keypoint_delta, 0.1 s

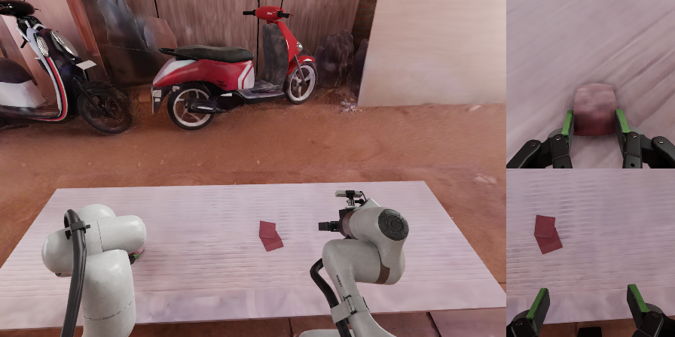R 314 745 448, -2 87 50, 100 1 2, 91. L -570 1146 524, 36 78 52, 82 0 -57, 51. Camera 1159, 2 71 70, 100 -2 0

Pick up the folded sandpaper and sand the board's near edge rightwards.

L501496499467500523534500477
